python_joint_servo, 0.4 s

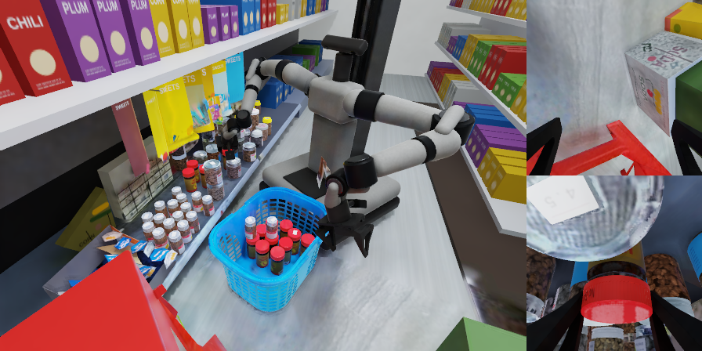R joints -29 87 -58 -135 -34 66 -74, 285 -397 102, -14 -42 -90, 95 -33 1, 51. L joints -18 92 -10 -120 -27 -60 -92, 341 422 210, -5 47 -88, -22 86 47, 89. Camera 781 687 761, -45 -69 -56, -84 55 0
right.servo_j([-0.498, 1.527, -1.010, -2.350, -0.596, 1.156, -1.286])
right.gripper.move(0.051)
left.servo_j([-0.315, 1.611, -0.179, -2.097, -0.469, -1.052, -1.610])
left.gripper.move(0.089)

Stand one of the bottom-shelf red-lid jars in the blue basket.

right.servo_j([-0.498, 1.527, -1.010, -2.350, -0.596, 1.154, -1.284])
right.gripper.move(0.010)
